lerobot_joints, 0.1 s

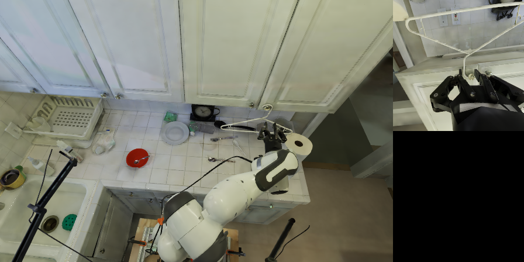R joints -9 -11 -37 -128 110 129 -121, 539 -375 463, 100 2 1, -2 99 12, 38. Camera -102 -74 1291, 56 6 -82, 11 -99 0
{"j1.pos": -9.5, "j2.pos": -10.8, "j3.pos": -36.9, "j4.pos": -128.1, "j5.pos": 110.4, "j6.pos": 128.9, "j7.pos": -120.8, "grip.pos": 45}

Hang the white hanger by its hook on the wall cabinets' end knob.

{"j1.pos": -9.9, "j2.pos": -11.2, "j3.pos": -37.3, "j4.pos": -128.5, "j5.pos": 108.7, "j6.pos": 128.2, "j7.pos": -120.2, "grip.pos": 45}
